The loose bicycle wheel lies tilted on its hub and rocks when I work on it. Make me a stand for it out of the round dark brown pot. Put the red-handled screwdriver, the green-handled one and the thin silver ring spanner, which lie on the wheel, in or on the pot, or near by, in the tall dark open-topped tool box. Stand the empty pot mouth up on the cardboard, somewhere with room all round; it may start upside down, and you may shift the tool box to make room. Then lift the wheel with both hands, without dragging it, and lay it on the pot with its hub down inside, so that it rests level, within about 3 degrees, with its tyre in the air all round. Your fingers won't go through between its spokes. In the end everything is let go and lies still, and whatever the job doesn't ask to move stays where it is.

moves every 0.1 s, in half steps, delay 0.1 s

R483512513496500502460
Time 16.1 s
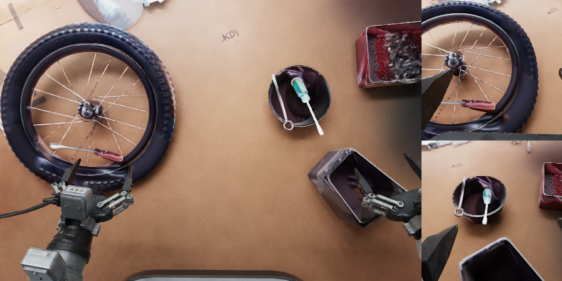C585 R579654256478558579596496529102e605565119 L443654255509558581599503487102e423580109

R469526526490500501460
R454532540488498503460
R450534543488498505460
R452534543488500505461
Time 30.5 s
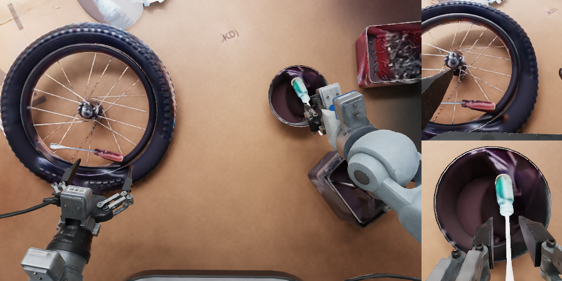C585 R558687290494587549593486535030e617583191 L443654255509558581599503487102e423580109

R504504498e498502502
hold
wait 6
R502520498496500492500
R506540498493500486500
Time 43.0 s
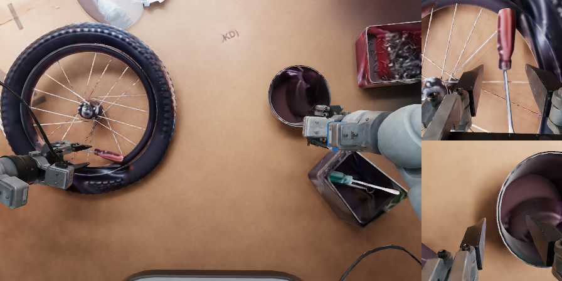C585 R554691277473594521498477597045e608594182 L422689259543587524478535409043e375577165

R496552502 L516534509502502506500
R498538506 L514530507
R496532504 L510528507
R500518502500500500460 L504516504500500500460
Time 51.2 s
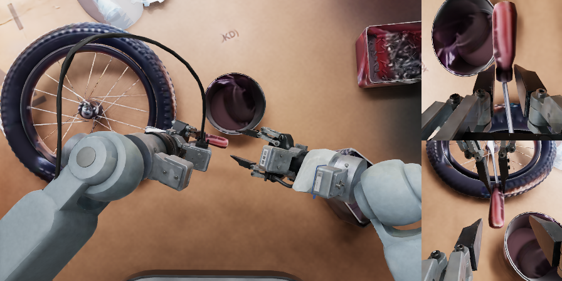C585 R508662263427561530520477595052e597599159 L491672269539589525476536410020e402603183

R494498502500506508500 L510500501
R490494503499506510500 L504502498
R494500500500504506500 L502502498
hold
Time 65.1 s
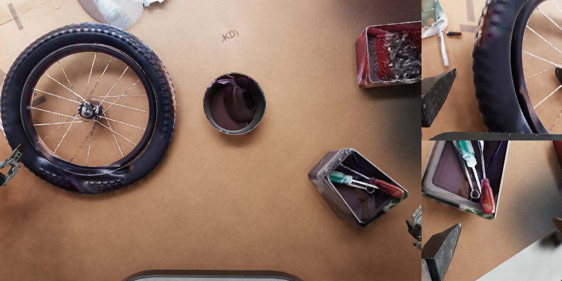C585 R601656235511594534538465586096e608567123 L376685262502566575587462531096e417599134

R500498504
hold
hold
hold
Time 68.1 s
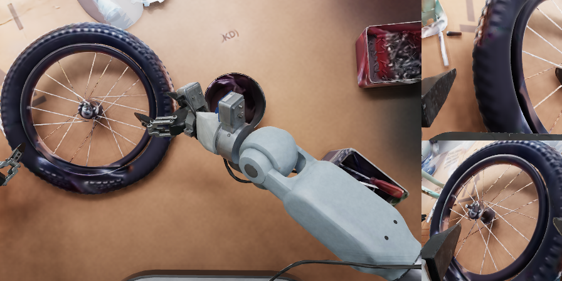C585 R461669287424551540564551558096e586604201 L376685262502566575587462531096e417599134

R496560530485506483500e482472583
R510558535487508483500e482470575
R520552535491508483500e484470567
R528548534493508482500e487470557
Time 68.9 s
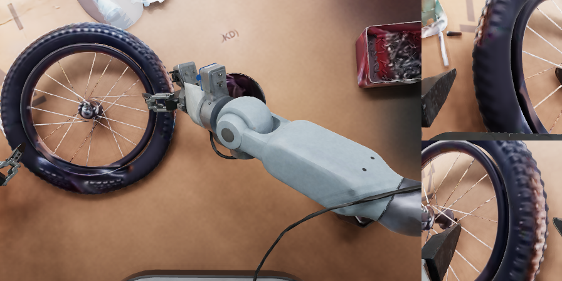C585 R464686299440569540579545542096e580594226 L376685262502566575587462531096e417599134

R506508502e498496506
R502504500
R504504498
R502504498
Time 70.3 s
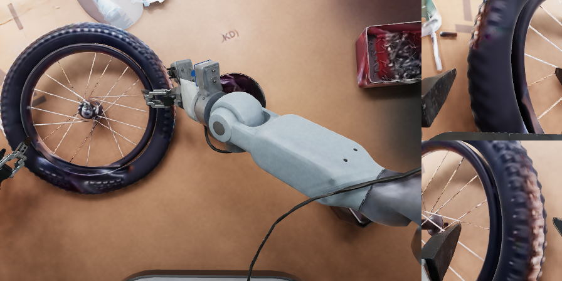C585 R461692303440570539579544541096e573594229 L377690267503565576587461530096e416601139

R491540516 L497534526
R493530514 L497528520
R491526510 L495524516
R498516506500500500460 L496514508500500502460
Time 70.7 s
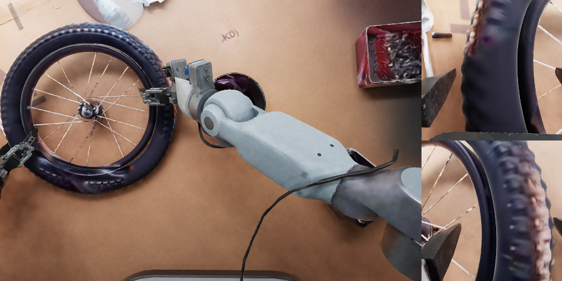C585 R458699305441570539580544541096e564596230 L377696272502566575587462531096e416604146

R502508502500500500460 L496506502500500502460
R502502502502500500460 L496502498498500500460e490496497
R498500500502498500460 L498502498498500500460e490496497
R498500498500498500460 L500502498500502500460
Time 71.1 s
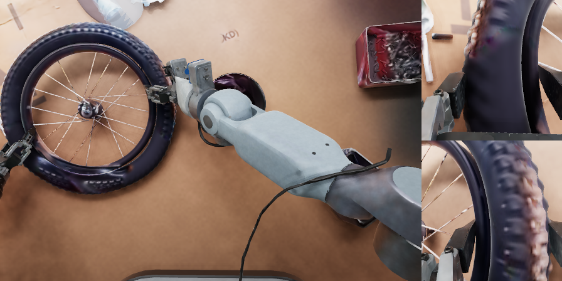C585 R458701306441570540580544541063e562596230 L376697273502566575587462531064e415604147

R498500498500498500460 L500502498500502500460
R498500498500498500460 L500504498500500500460
R498500498500500500460 L500504498498500500460
L500504498
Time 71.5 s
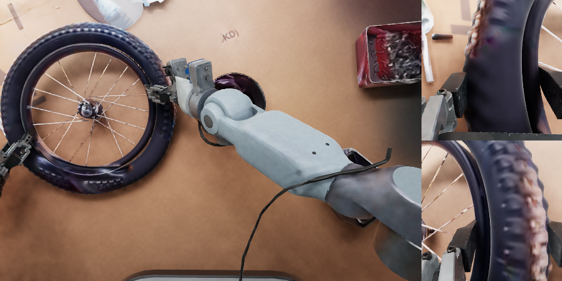C585 R458701306441570539580544541061e563596230 L376697273502566575587462531061e414604147

R492488494500498502490 L504492498
R485476489 L508480500500502500490
R479460487496496502490 L510468505500502496490
R468446490494496502490 L509458513498502494490
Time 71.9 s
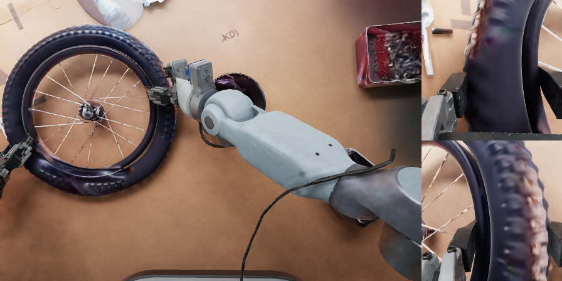C585 R459700305442572538580544541061e564596230 L377697270503568573587462532061e414603146

R468428498490498497490 L507442520494502492490
R470416498484498495490 L507434524491504489490
R470420500486498497490 L507438524495504490490e456480502
R470430502492498500490 L507444526496502492490e452476501
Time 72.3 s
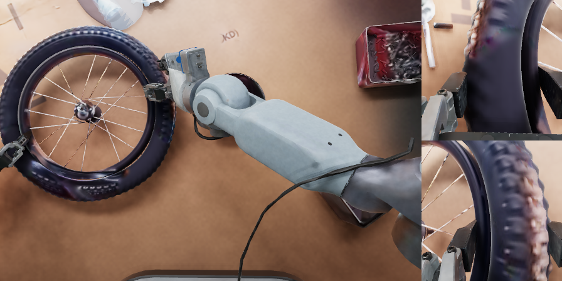C585 R459692303447579531583541537061e567592233 L377691270507574567584460536061e412602145

R472456496494498504490e501480522 L509464519500502494490
R474472495498498506490e499486516 L511478517
R474480495500496506490 L511484515506502498490
R474482495500498506490 L511486515
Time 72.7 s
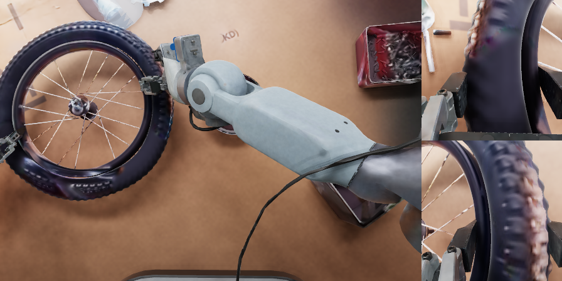C585 R459687304449581528584541536061e568589237 L377687270509576565583459537061e406599145

R474480497500498506490 L511484517
R474480495500498506490 L511484517
R474482495500498506490 L511484517
R474482495500498506490 L511484517
R490468497502498508490 L527468517506502500490
R508454498503498510490 L545450518506504500490
R522444499503498510490 L559438521508504502490e496484472
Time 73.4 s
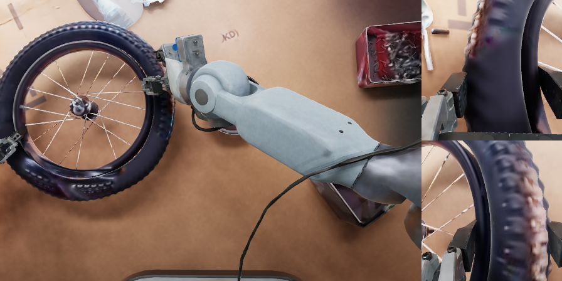C585 R461686304448581529584541536061e571589236 L379685270509576565583459537060e407599143

R526440501503498510490 L563434525510504503490e488478469
R534450498503502510490e562474497 L569446528510508503490
R540460494502504508490e560474493 L572458530508510500490
R544472492502504506490 L575472528506510498490e480488501
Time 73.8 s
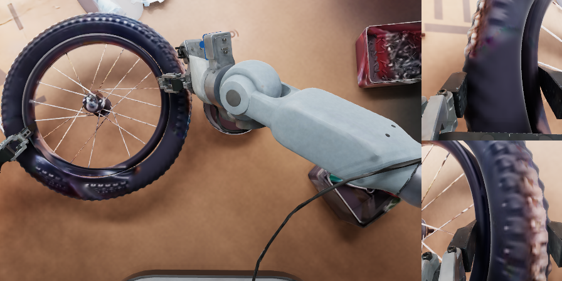C585 R472680304447579531583542535061e583585234 L389678272508575566585461534060e407597139

R546476492502506506490 L576480530506510498490e468484506
R547480488500508506490 L574482530504512498490
R547482488500508506490 L576484530504512498490
R544478494502506506490 L576480534506512498490e475494519
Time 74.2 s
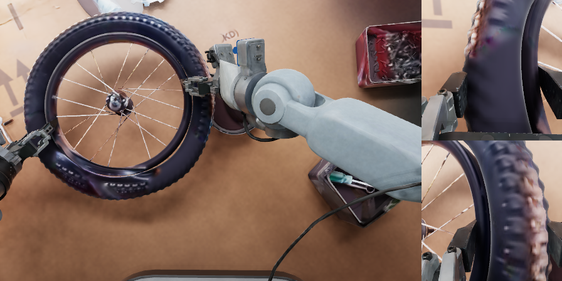C585 R486679302449579534585542531061e594582230 L402677275512575565587461529060e404595140

R546478496502506506490 L578480532506510498490e467490522
R544480492502508506490 L576480530504512498490
R544480492502508506490 L576480532504512498490
R544480494502508506490 L578480532504512498490
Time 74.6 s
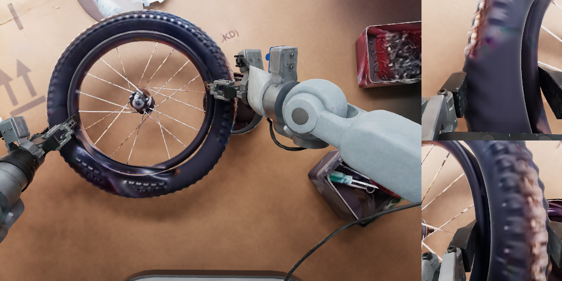C585 R500679301451579537587542525061e603579224 L414677279515575565589461524060e400595144

R546480496502506506490 L580482530506510496490e476498533
R546480494502506506490 L580482530504510496490e468494536
R544480494502508506490 L578480530504512496490
R544480496502508506490 L578478532506512498490
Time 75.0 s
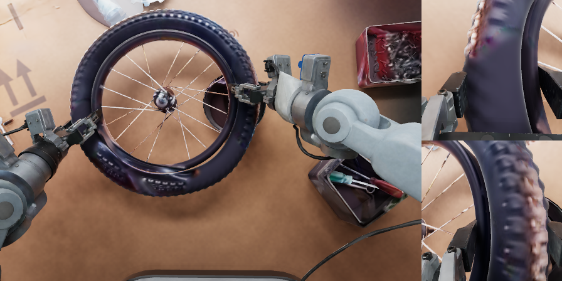C585 R514679299453579540588542520061e611576218 L427677282519575563590461519060e398595149

R544482496502506506490 L580482530506512496490
R546482496502506506490 L583482528504510496490e492506540
R544482496502508506490 L581482528504510496490e486504545
R542482496502508506490 L581480528504512496490
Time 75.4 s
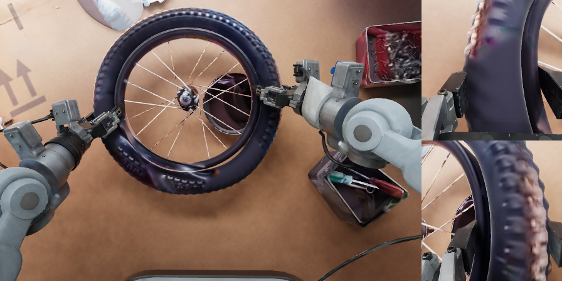C585 R528679298456579543589542515061e618571212 L440677286523575562591461513060e398598155

R542480498502508506490 L580480530504512496490
R544480500502508506490 L585482529504510496490
R542482500504506506490 L583484524504510494490e504510542
R516482503504504506490 L559486517502506494490e488498537
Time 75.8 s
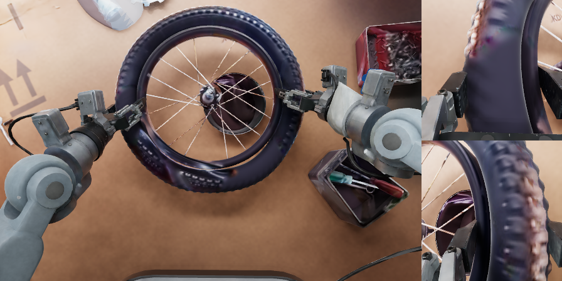C585 R541679296458579545590543509061e623567207 L452677290527574561592461507060e400600162

R508482502502502506490 L549484517502506496490
R508482504502504506490 L551482519504506496490
R512480505504504506490 L553484519504506496490
R504482504504502506490 L547486515502506494490e494500530
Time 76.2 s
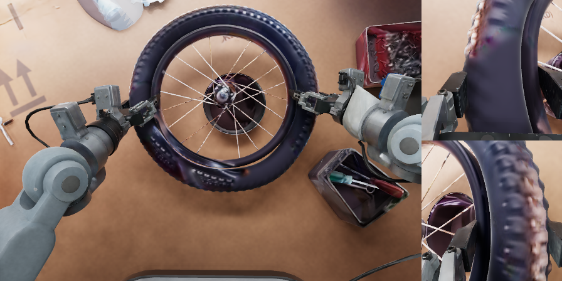C585 R549679295460579547590543506061e625564204 L459677292529575560592461504060e399601167

R500482506504502506490 L541484514502504494490e488496529
R492480508504500506490 L535482514504504496490
R490482507502500506490 L533482512504504496490
R490482507502500506490 L533484512504504496490
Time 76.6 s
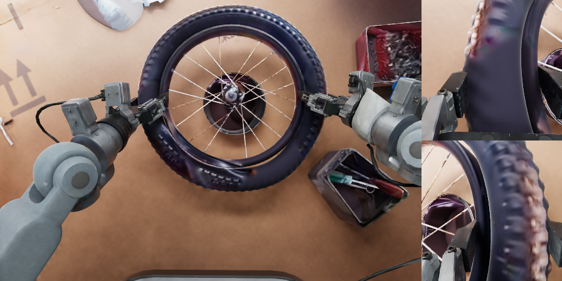C585 R553679295461579548590543505061e627563202 L464677293530575560592461502060e398601171

R492482506502500506490 L536486510502504494490e495496522
R492482506504500506490 L536486510502504494490e491494524
R484482507504500506490 L528484509502504496490
R479482509504500506490 L522482509
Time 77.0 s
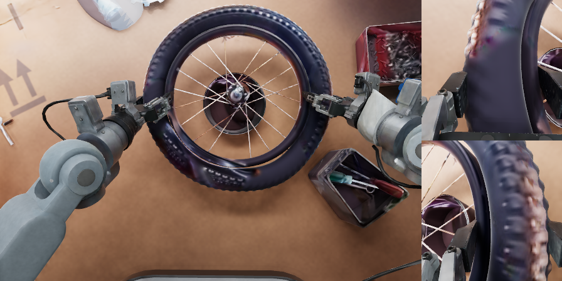C585 R556679294461579548591542503061e628562202 L467677294531575559592461501060e397600174

R475482509502498506490 L520484507
R475482509502498506490 L520484505504502494490
R475482511504498506490 L518484505504502494490
R475480511504498506490 L518484505502502494490
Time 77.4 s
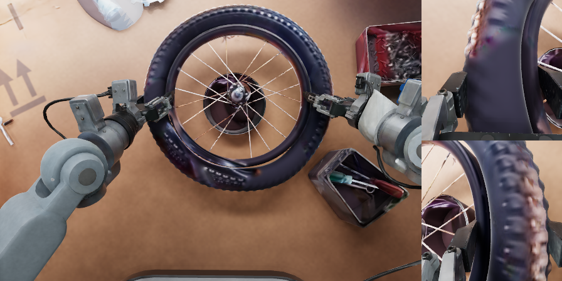C585 R556679294461579548590543503061e628562201 L467677294531575559592461501060e397600175

R475482511504498506490 L518484505
R475482511504498506490 L518484507
R475482511504498506490 L520484507
R475482511504498506490 L518484507
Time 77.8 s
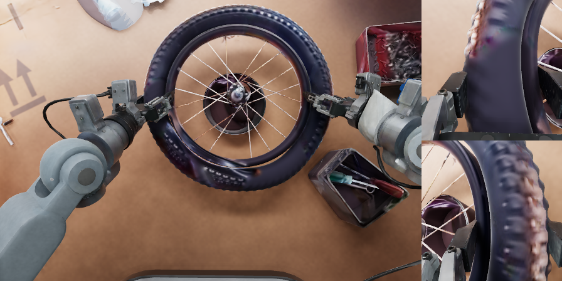C585 R556679294461579548590543503061e627562202 L467677294531575559592461501060e397600175

R475482509504498506490 L518484505
R475482509504498506490 L518484505
R473498509504498506490 L518500505
R473516509502498506490 L520518505
R476530507 L520532503
R476532507 L522534503
R476528507504500504490 L522530503
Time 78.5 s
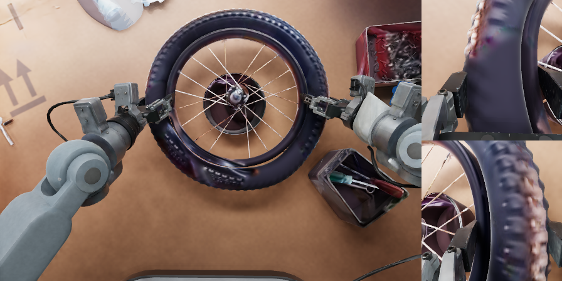C585 R556686294461579548590543503061e625565203 L467683294531574559592461501060e398601175

R476522507504500504490 L522524503
R475510509504498506490 L524512505
R483504511504498506490 L520504507504500496490
R487500513504500504490 L516500509
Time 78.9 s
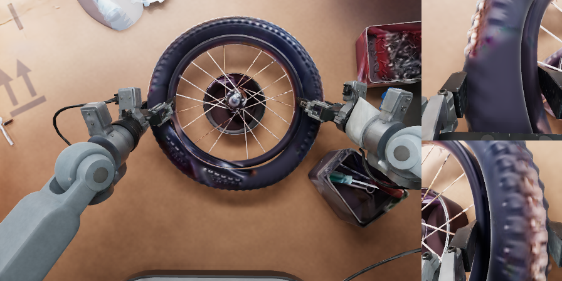C585 R556692294461579548590543503061e623569204 L466690294531575559592461501060e400602176

R487500511 L512502509
R487494511 L512496509
R491492514 L509494511502500498490
R495496514504500502490 L507496510
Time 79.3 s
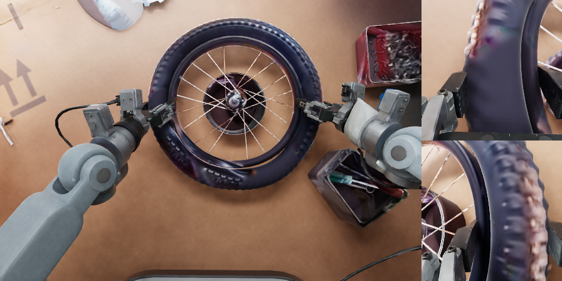C585 R556694294461579548590543503061e622571204 L466692294531574559592461501060e401603176

R497500512 L503500510
R499500512502502500490 L502502508
R499498510 L502500508
R500498508 L504498506
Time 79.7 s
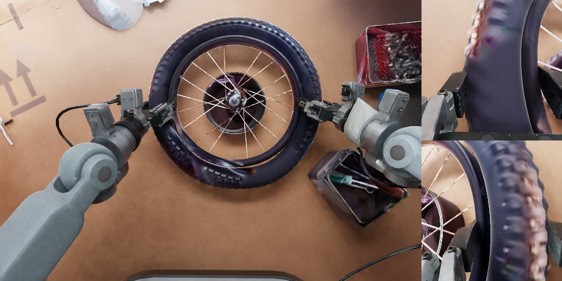C585 R556695295461578549590543504061e622571205 L466693294531574559592461501060e401603177

R500498508 L504496506
R500498508 L504496506
R500498508 L502496504
R500498508 L502496504
R500498508 L502496504
R500498508 L502496504
R500498508502502500536 L502496504502500500537
R500498508502502500536 L502496504502500500537
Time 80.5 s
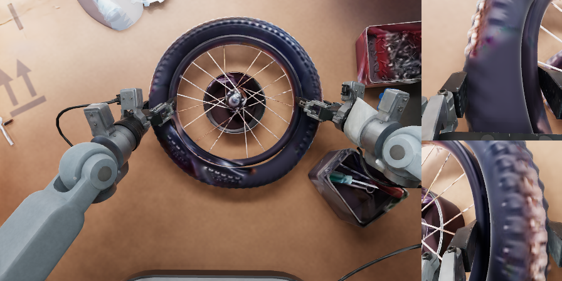C585 R556695295461578549590543504062e621571205 L466693295531574560592460500062e401603177

R500498506500502500532 L502498502500500500532
R506498504500502500513 L498502498500500502514
R504496504 L498504496
R502496504 L498504496
